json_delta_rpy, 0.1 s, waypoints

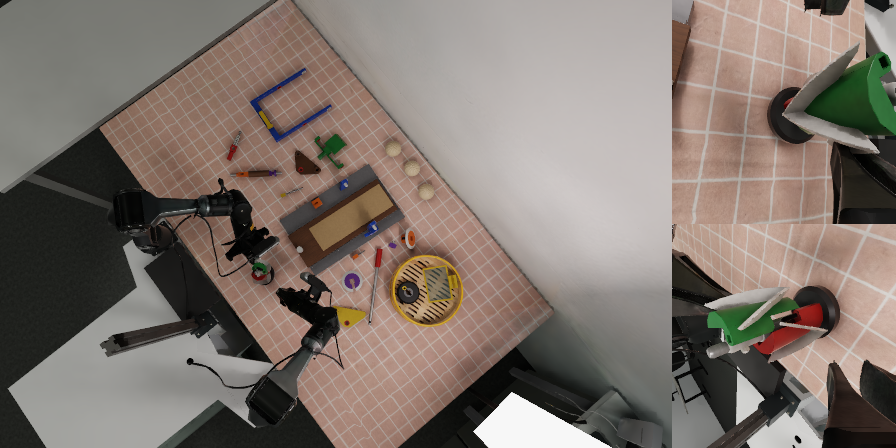R 207 -93 90, -29 64 -71, 21 -68 -70, 18. L 198 40 104, -34 -51 -79, -91 -3 41, 2. Camera 341 -178 1400, 9 11 -99, 78 -63 0

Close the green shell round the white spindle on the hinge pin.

{"right": {"position": {"x": -9.2, "y": 1.5, "z": -2.5}, "rotation": {"roll": 1.1, "pitch": 2.7, "yaw": 0.4}, "grip": 0.17}, "left": {"position": {"x": -1.3, "y": -3.2, "z": -8.2}, "rotation": {"roll": -0.1, "pitch": -0.7, "yaw": -1.7}, "grip": 0.00}}
